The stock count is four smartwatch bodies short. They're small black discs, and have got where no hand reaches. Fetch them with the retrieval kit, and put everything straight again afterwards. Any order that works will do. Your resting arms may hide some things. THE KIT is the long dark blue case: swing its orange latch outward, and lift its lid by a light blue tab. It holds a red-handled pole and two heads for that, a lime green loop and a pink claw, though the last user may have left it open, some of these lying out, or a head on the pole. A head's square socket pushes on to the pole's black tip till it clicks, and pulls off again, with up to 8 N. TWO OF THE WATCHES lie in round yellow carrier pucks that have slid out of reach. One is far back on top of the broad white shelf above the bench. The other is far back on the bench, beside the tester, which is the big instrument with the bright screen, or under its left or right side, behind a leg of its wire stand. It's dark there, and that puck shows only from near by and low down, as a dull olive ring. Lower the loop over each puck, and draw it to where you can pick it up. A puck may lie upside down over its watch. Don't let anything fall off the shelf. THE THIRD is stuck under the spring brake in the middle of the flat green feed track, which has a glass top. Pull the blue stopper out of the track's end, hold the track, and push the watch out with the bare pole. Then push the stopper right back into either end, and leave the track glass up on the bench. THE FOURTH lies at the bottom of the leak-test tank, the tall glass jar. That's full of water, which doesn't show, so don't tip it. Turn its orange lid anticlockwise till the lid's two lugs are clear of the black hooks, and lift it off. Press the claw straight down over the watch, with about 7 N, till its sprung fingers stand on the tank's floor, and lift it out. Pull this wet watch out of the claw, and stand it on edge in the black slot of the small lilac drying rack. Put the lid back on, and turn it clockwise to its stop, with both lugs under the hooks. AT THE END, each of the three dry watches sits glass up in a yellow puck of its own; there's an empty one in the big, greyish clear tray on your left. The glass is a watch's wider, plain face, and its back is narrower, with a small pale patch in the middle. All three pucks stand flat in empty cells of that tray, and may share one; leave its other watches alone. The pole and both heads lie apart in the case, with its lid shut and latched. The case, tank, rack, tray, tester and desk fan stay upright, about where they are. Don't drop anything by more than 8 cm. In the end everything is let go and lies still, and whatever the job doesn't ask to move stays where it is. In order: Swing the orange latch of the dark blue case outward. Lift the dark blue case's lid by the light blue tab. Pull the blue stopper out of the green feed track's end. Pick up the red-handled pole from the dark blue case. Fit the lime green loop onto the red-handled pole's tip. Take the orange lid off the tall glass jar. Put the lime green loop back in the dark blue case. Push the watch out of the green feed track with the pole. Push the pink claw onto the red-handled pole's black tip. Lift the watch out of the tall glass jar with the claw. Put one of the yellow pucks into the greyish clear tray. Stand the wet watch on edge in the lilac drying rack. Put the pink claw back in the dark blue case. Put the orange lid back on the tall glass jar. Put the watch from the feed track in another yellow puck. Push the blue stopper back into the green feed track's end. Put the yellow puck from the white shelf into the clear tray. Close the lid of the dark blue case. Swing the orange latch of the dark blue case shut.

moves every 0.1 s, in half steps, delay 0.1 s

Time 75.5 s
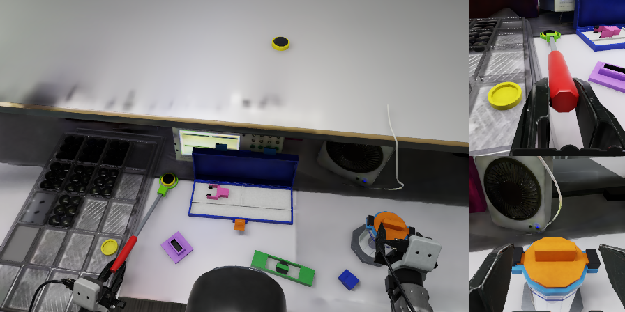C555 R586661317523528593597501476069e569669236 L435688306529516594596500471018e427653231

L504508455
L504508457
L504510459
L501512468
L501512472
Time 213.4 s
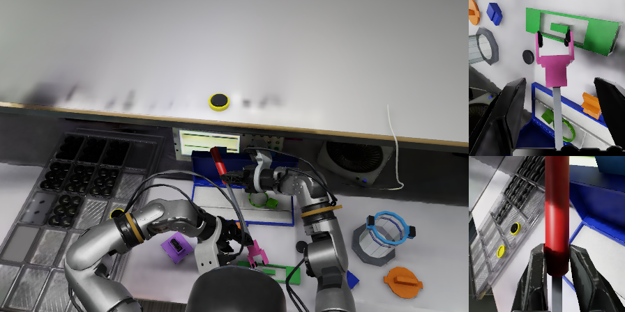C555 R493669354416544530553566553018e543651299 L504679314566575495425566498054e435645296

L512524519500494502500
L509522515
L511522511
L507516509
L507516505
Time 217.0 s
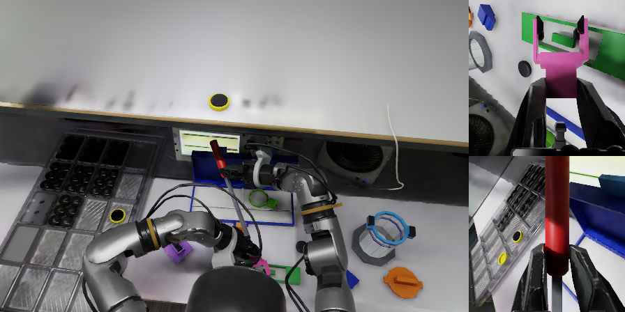C555 R493665356415541533553564556018e542650299 L511688312564576495423564499021e440650299

L502498498490510499490
L502498498494504499490
L502496498
L502496498
L504496500
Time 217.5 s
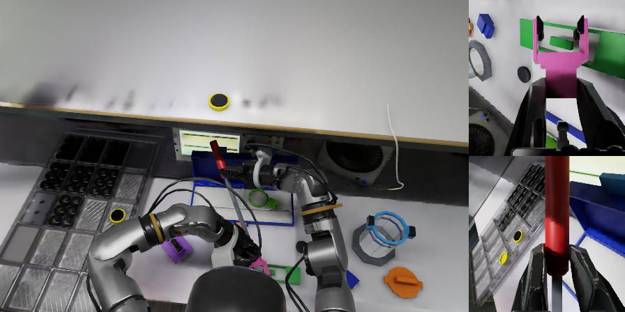C555 R493665356415541533553564555018e542650299 L511688312563576489423564500022e442651300

L504496500
L502496500
L502496500
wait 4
Le501530494
Le507558489
L502496504e515576485
L497494512506498499490e522574482
L495500507e530578477
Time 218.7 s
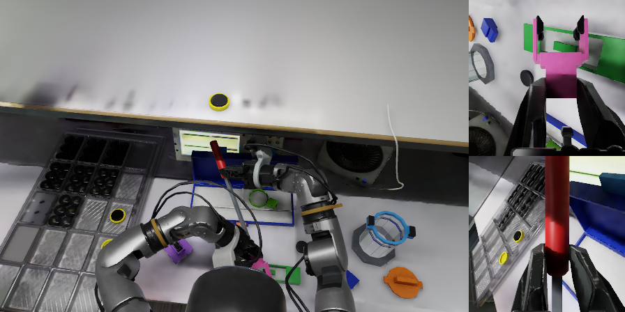C555 R493665356415541533553564555018e542650299 L512687311564576488424565501022e443659299

L492504505
L492504505
L492508501
L495510494
L500504496
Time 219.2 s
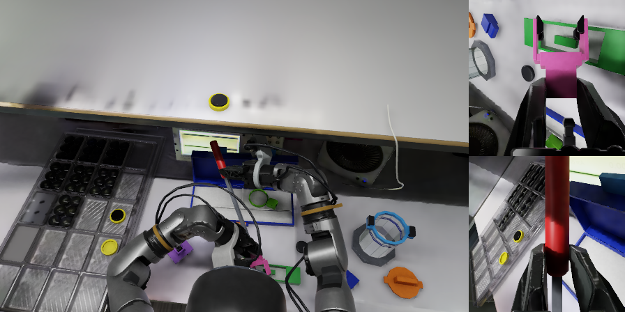C555 R493665356415541533553564555018e542650299 L511687312564576489423564500022e446665297

L502500496
hold
hold
hold
R498500504 L502502496
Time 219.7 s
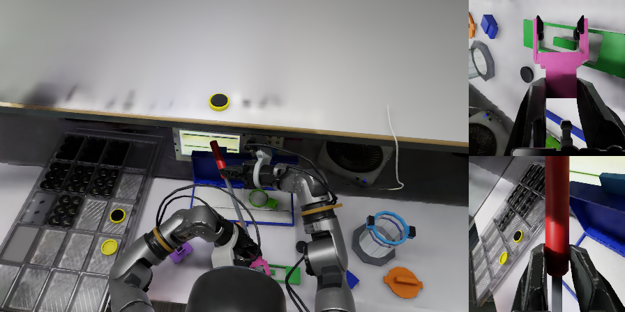C555 R493665356415541533553564555018e542650299 L511687312564576489424565500022e446667296

R497498506 L501504494
R497500506502498498490 L501504492
R497500506504498496490 L501504494e490488503
R498510496513486483490 L476498504490480497490e463486485
R497520488519476470490 L447498513481462494490
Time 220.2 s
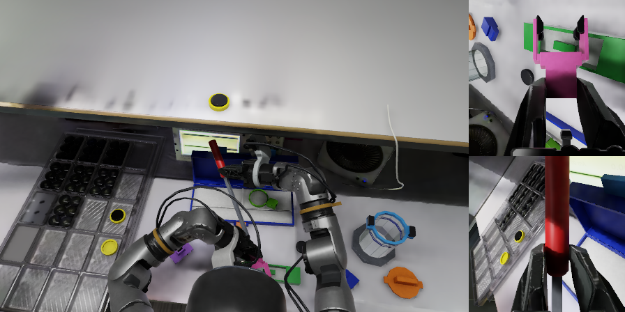C555 R492665356414542531552563558018e541648300 L510688311564576490423564498022e443667294

R500530482526466457490 L431490518473448486490
R504536480528464453490 L430482524474444484490
R506540479530462451490 L428476528476442482490
R504538478530460451490 L426478529476442482490
R502536478532460451490 L426476531476442482490
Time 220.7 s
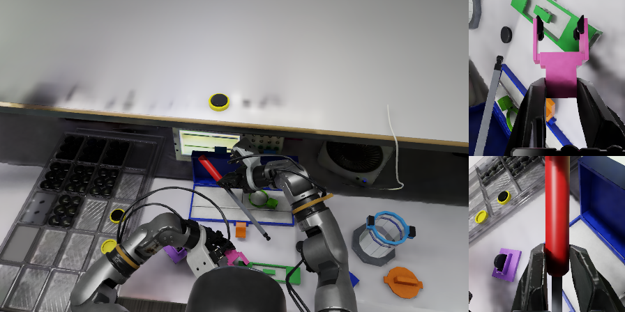C555 R490671351423562517546535582018e540645300 L492688315571570504439565454022e430663282

R506534479532460451490 L427476533476442482490
R506534479532460451490 L425476535476440482490
R504532482534460451490 L423478533476440482490
R506534481534460451490 L421478535476440484490
R507532483532462453490 L419478537476438484490
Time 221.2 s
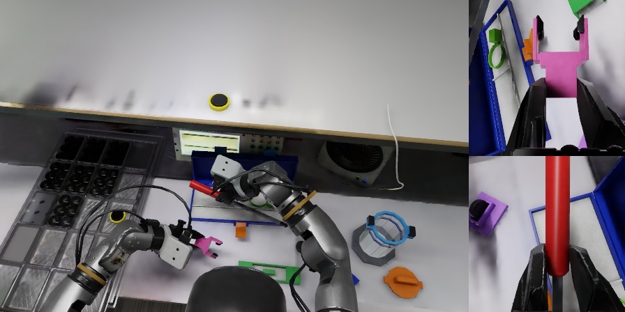C555 R489678345444582512524502597018e539644301 L476686319572565523474556421022e422656270

R507538491527468459490 L419478539476438484490
R508542501523474468490 L417478538477438486490
R505552516516486480490 L413478540479438486490
R506558526511494491490 L413478538479438486490
R508542523506502495490 L411478538479438486490
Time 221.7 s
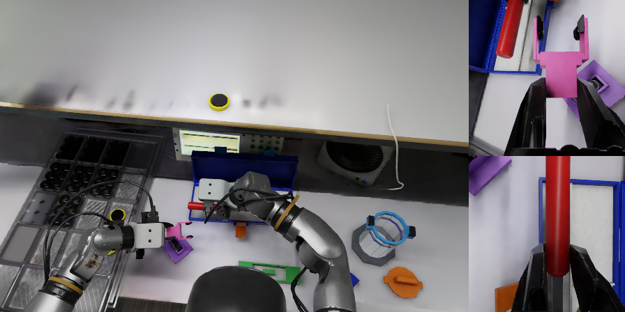C555 R488688342458590513503488599018e538644301 L459684325564565541518539410022e419649263

R514518521506504497490 L409478538477438488490
R509502513 L409482536475438488490
R507502511 L409484534475438488490
R509500511 L438490522483458491490
R509500511 L465494511492478497490
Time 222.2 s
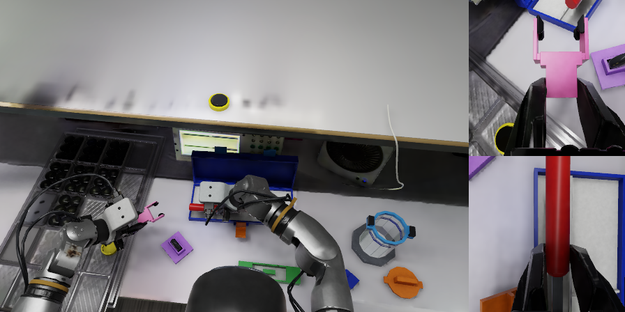C555 R489690344459590514504486599018e536646300 L442682331550568553557520420022e418647261

R507500507 L486494505498494500490
R505500506 L490494505
L492494503
L494498503
hold
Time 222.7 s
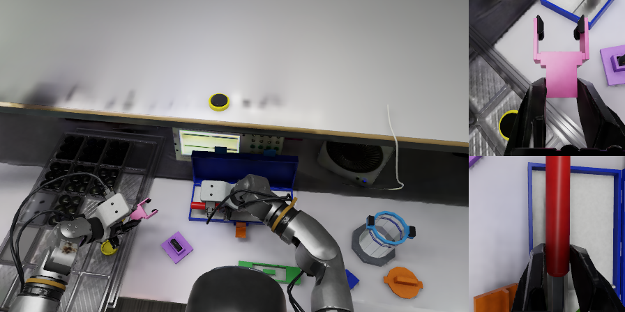C555 R490691345460590516505485599018e536646300 L441681331550569553559519421022e418646262

hold
hold
hold
hold
R500512500
R500522502
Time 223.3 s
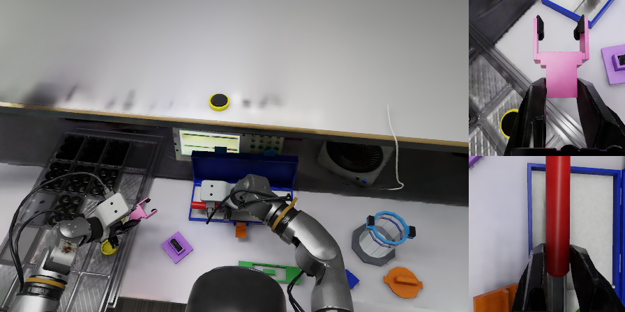C555 R490691345459590516505485599018e536647300 L441681332549569553559519421022e418646262

R500526502
R500522502
R500520500
R500516500500500498490
R500516498
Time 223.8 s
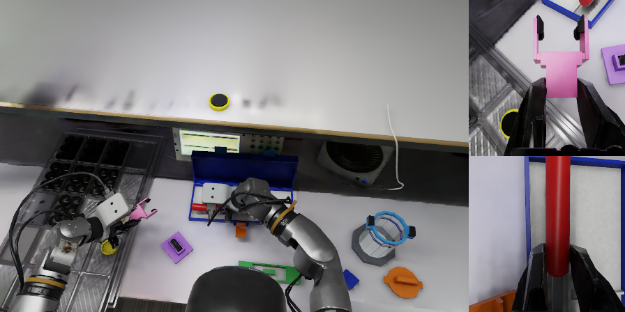C555 R490695346459590516506485599018e536649300 L441681332549569553559519421022e418646262

R500516498
R500516498
R500512498
R500508498
R498504498
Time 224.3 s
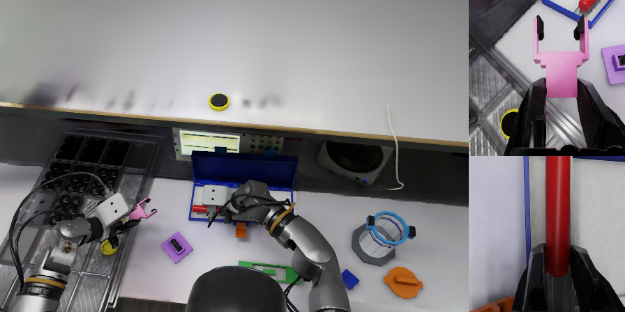C555 R490698346459590516506485599018e535650300 L441681332549569553559519421022e418646262

R498504498498498498514
R498502496498498498509
R500502498500498498507
hold
hold
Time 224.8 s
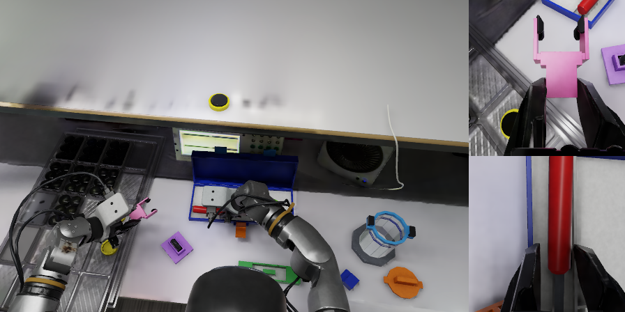C555 R490698345460590515505486599027e535650300 L441681332549569553559519421022e419645263

hold
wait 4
R500478500 L536508517494508503490
R500458500 L571516532488518505490
R500444498 L594530538479526508490
R495444494 L592568522465524509490
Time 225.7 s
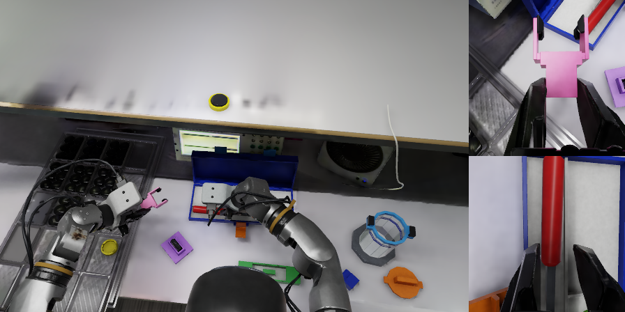C555 R490692346461591517505484599027e538648300 L452677339555567550551521416022e421646272

R536446477495520512540 L588574522463526515490
R577448459496540520540 L581568525467524517490
R605450444496552524530 L585550535473524516490
R586450428499546528511 L582546537475524516490
R592454432504548528500 L584542541477524516490
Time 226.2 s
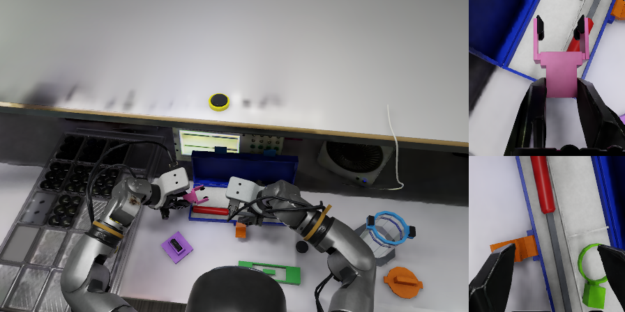C555 R509683339458587527534488593069e556649293 L475686347558578523531505405022e434653293

R605456438508550527500 L586540541477526514490
R607464438510548525500 L549524528487516511490
R611468442514548525500 L509516511495506510490
R615472444518548522500 L490506501501502508490
R619480443520548520500
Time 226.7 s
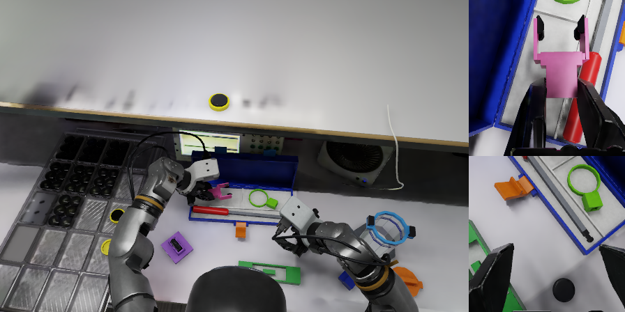C555 R534680324458578546569494572070e572659270 L484691352556583510522497402022e449652304

R622480449526546520500 L506498499
R622480453532546517500 L506498499
R626486455535548513500 L506496499
R629484460539548511500 L506496499
R635496456539550507500 L506496499
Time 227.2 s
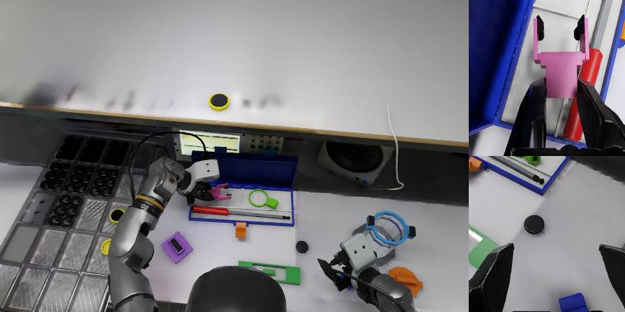C555 R560681310468562571591499541070e571665238 L485691352554583509520498402022e449652304

R640504453537550505500 L504498500
R638516448535550505500
R637524442535550505500
R637534438535552505500
R637536436534554503500
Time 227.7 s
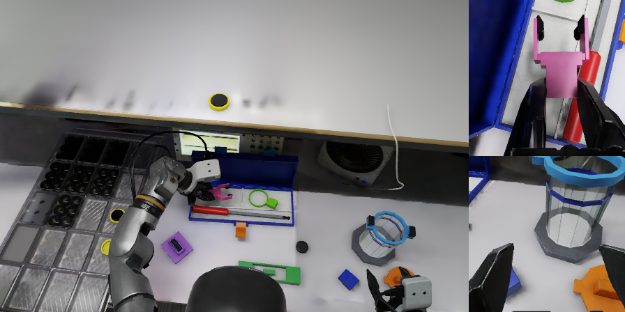C555 R589685300497536593600500503070e558672225 L485691352554583509520498402022e449652304

R590526452520536500500
R543514466506518497500
R512506477496504498500
R506504481
R505506484
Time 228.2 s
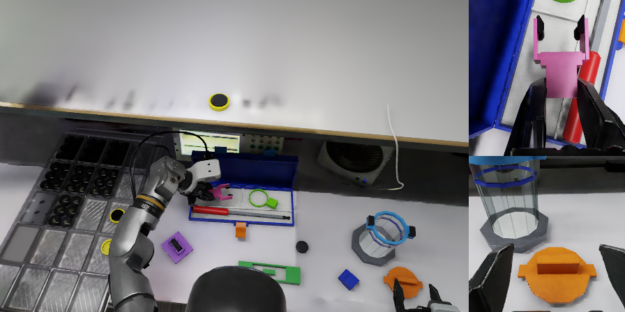C555 R599688296511526596599502489070e554676226 L485691352554583509520498402022e449652304

R505504484
R503502488
R501498494
hold
hold
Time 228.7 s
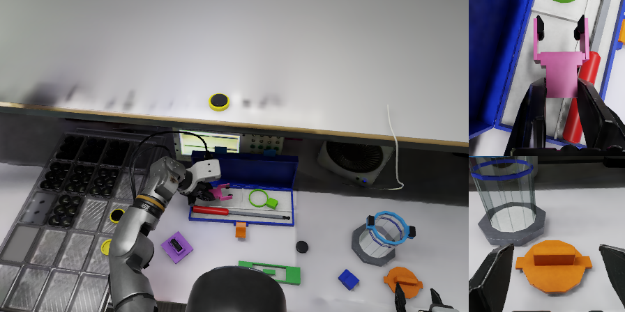C555 R600689294511528595599501488070e554675225 L485691352554583509520498402022e450652304

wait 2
L501514506498500498490
L501526510496498498490
L501530512
L495526510498498500490
L495518507
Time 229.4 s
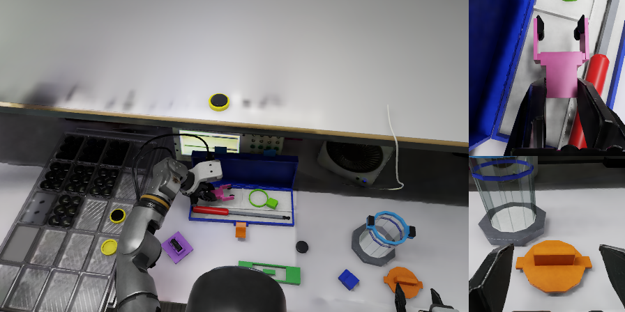C555 R600689294511528595599501488070e554675225 L486695354556583508520496402022e453653305

L494518505
L494518503
L498520500
L496518500498498500490
L496520498
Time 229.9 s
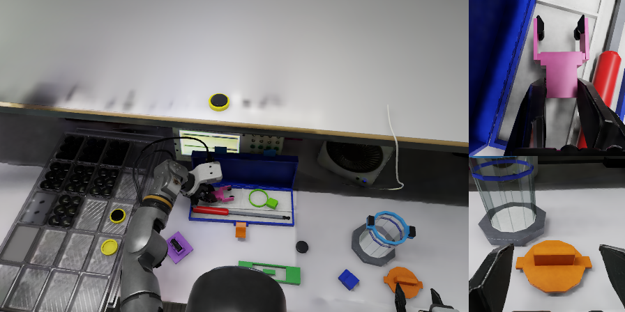C555 R600689294511528595599501488070e554675225 L486698354556582508520496402022e456654306

L494516499
L494508501
L496508498500500502514
L498506498500500502509
L496502500500500502507
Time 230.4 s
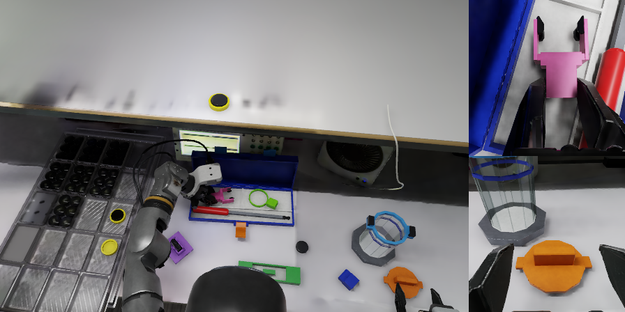C555 R600689294511528595599501488070e554675225 L487699354556582508520496402031e457654306

L492506499
L494506499
hold
hold
hold
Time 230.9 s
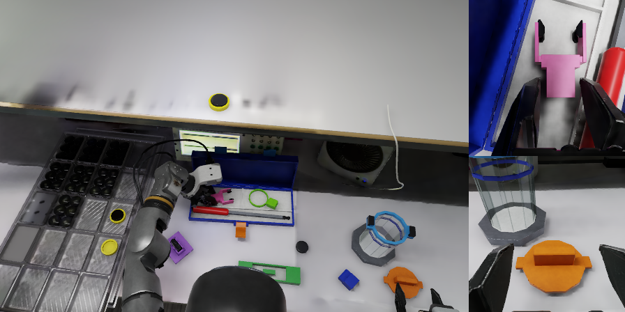C555 R600689294511528595599501488070e554675226 L486700354556583508521495402030e457654306

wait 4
R501508514502500500494
R504516528500500500494
R505526538
R505530536
R502526524
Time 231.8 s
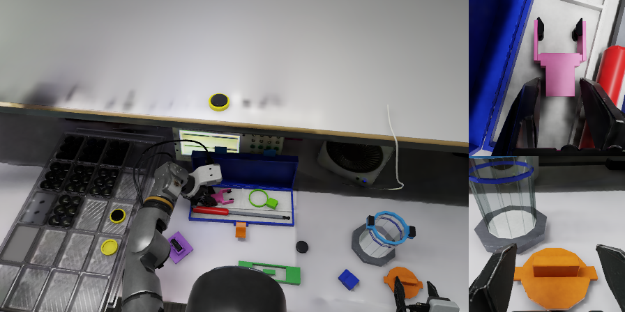C555 R600691300511527596599501488065e556676229 L486700354555583508521495402030e457654306

R501524516
R499524512
R499524512
R499518508
R499518506
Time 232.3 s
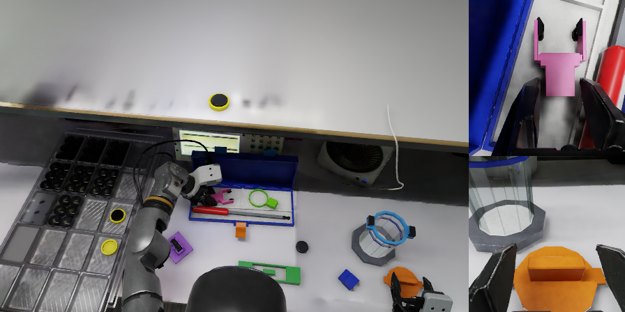C555 R601694302511528595599501488065e556678232 L486700354555583508521495402030e457654306

R496516504
R496518504
R494520505
R494520505
R494516505
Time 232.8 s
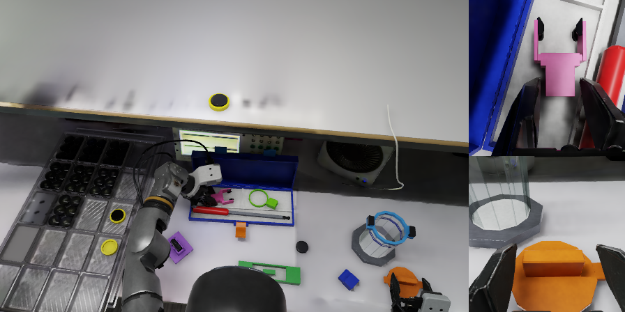C555 R602697302512528595599501487065e556678233 L486700354555583508521495402030e457654306

R494512505
R494508505
R494506505500498500460
R494506505500498500460
R494506505500498500460
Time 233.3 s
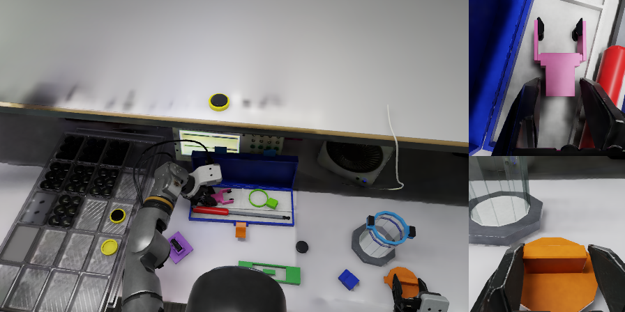C555 R602698302512527595599500488046e556678233 L486700354555583508521495402030e457654306

R494506503500498502460
R496506500500498502460
R496506500498498502460
R498506498
R498506498
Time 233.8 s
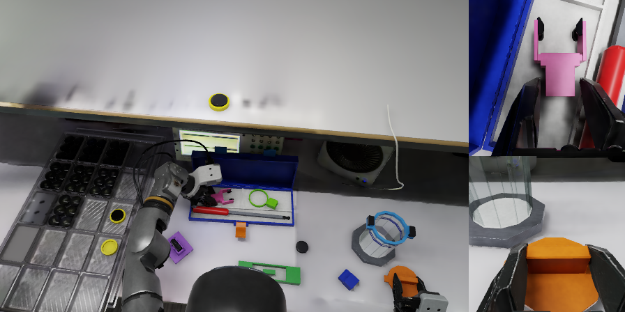C555 R601697303511527596599500488046e556679234 L486700354555583508521495402030e457654306

R498504500
R498504500
R498504500
R498504500
R498504500
hold
R500488500 L500480500
R500474500 L500462500
R500460500502500500490 L500448500
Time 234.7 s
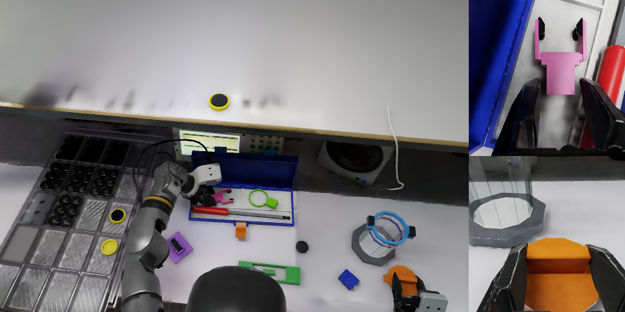C555 R601697303510529595599502489046e557678233 L485698354554584508522495403030e456654306

R502446502506500497490 L506442499
R500418480508492495490 L539448492503504494540
R492400455508482495490 L573458483505506490540
R481378447512470499490 L606468470507508483527
R474364454516462503490 L617476461506506481508
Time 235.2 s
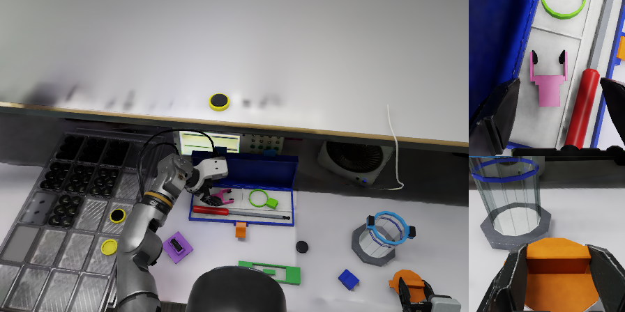C555 R599685296501530596600503498046e560672228 L493690352557582509519497402070e454653305

R472368497519452506490 L624484449504506480500
R473374533519446506490 L624484445506508477500
R489418575506450499490 L613490438504506478500
R503458598493460491490 L611492434504506478500
R508490570491478491490 L604496426502506480500
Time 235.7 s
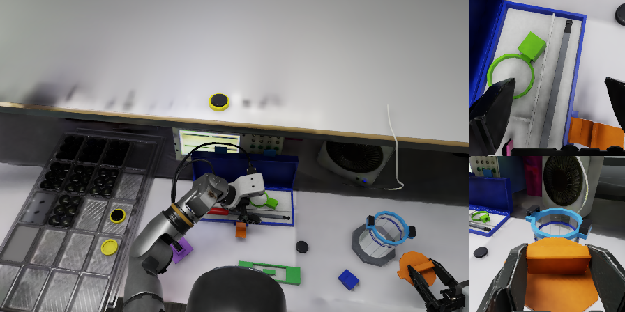C555 R594663306464524590593503537046e571663231 L519690339567574507513498401072e459661304

R512506525493494495490 L600500425502506480500
R508502497 L591506418502506480500
R506488499 L585512414502506480500
R506484501504500496490 L555502445503504486500
R504484502506500495490 L528494475503502494500
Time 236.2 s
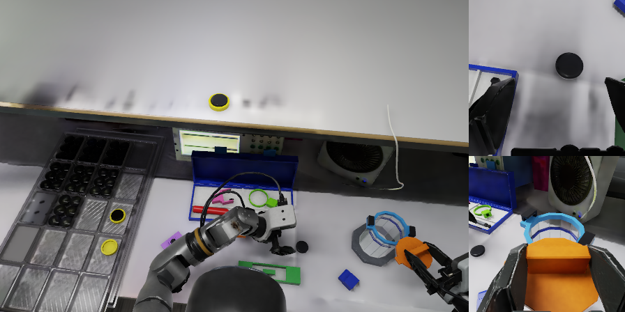C555 R594665309461529587592503540046e576660238 L537694321576565504508497400071e465670299

R504486502506502495490 L510492495
R502488502 L504494498
R500494500 L504492498
L506492497
L504494500
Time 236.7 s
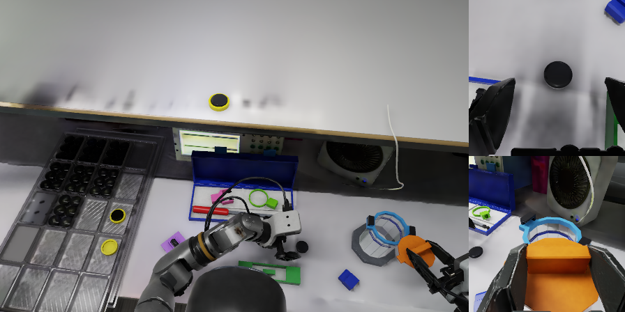C555 R595664309462528588592501540046e576659238 L537694321575566505508498400071e466672298

L502496500
L502496502
L502496500
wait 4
R492500523
R484502544
